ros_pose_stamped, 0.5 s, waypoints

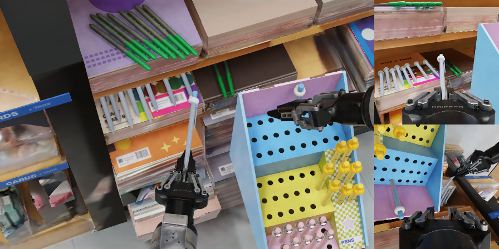R 556 -154 260, 48 60 -65, -43 80 42, 27. L 577 -5 116, 89 -31 -33, -34 -94 -3, 9. Camera 115 103 1162, 44 -10 -89, -23 -97 0
right_pose: {position: {x: 0.5558, y: -0.1542, z: 0.2595}, orientation: {x: -0.143, y: 0.896, z: 0.283, w: 0.311}}
right_gripper: {position: 0.0267}
left_pose: {position: {x: 0.5767, y: -0.0055, z: 0.1156}, orientation: {x: 0.802, y: -0.147, z: 0.572, w: 0.089}}
left_gripper: {position: 0.0090}

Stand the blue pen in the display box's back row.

right_pose: {position: {x: 0.5691, y: -0.0905, z: 0.2633}, orientation: {x: -0.149, y: 0.867, z: 0.403, w: 0.253}}
right_gripper: {position: 0.0276}
left_pose: {position: {x: 0.5510, y: 0.0234, z: 0.1596}, orientation: {x: 0.712, y: -0.213, z: 0.648, w: 0.169}}
left_gripper: {position: 0.0000}
